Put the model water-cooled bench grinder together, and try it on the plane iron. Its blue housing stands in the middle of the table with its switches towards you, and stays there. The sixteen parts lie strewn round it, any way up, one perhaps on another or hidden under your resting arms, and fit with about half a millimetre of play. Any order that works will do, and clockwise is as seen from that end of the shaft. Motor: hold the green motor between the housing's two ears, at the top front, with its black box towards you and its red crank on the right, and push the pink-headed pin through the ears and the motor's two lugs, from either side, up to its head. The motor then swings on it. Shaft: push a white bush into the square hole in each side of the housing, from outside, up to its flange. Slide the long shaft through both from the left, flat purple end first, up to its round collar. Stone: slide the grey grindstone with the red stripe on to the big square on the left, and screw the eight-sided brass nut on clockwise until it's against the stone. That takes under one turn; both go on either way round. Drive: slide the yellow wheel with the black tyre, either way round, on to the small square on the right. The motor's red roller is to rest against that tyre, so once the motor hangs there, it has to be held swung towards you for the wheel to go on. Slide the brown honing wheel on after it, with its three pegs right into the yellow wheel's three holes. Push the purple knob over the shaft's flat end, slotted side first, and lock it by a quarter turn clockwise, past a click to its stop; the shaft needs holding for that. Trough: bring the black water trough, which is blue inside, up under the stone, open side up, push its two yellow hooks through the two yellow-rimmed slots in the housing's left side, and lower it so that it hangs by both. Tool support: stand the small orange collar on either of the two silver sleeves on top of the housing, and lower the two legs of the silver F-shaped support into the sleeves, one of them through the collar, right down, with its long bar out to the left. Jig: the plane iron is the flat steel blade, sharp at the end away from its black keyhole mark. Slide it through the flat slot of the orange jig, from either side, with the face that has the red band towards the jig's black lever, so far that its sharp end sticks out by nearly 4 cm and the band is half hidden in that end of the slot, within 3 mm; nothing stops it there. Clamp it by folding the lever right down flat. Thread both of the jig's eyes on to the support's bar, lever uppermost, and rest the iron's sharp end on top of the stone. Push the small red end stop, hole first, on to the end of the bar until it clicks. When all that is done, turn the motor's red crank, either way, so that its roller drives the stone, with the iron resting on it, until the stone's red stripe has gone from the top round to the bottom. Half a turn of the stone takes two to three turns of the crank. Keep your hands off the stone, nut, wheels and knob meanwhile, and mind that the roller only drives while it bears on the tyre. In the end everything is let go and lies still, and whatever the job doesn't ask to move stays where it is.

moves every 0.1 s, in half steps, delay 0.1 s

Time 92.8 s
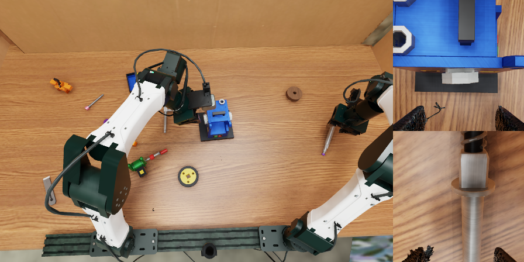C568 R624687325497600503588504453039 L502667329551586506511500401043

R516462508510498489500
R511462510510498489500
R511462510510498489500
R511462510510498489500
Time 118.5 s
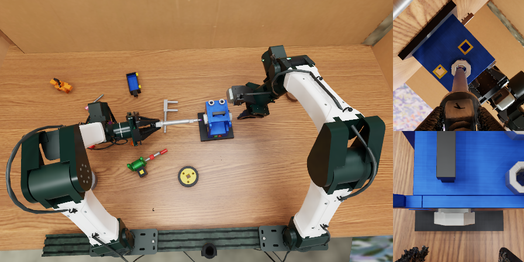C568 R535670333450587497490498599045 L469676325594519528493430571019

R480524491
R480526491
R482522490
R485520488
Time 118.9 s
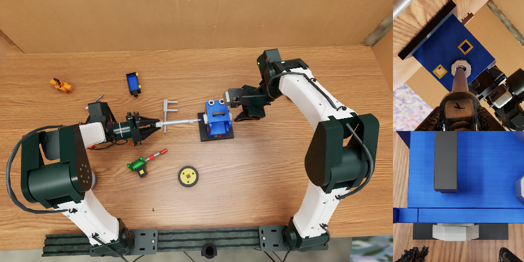C568 R533673333450587496489499599045 L469676325594519528493430571019

R484520490
R482520490
R482522490
R484520490
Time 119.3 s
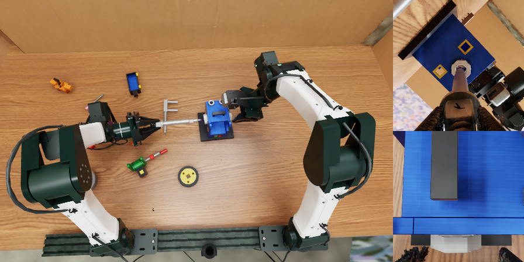C568 R531675333450587496489499599045 L469676325594519528493430571019

R487516489
R489510490
R491508490
R490506492
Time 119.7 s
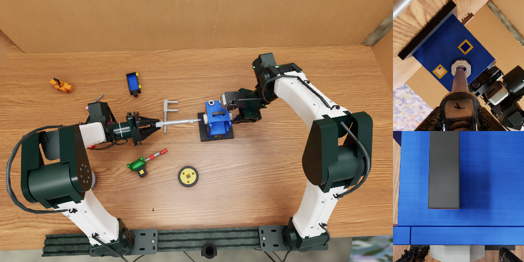C568 R531677332450587495490500599045 L469676325594519528493430571019

R492506493
R494504494
R497504497
hold
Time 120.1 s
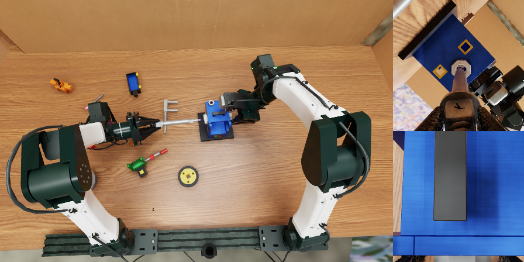C568 R530677331450587494490501599045 L469676325594519528493430571019

hold
hold
R498500499500500500460
R500500500500500500460
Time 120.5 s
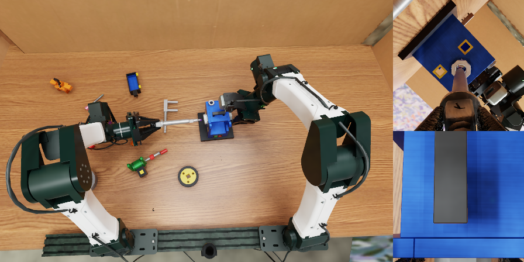C568 R530677332450587495490501600038 L469676325594519528493430571019

R499500497498500499470
R499500497498500499470
R499500497498500499470
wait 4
L503498499501500498490
L503494499
L507494498
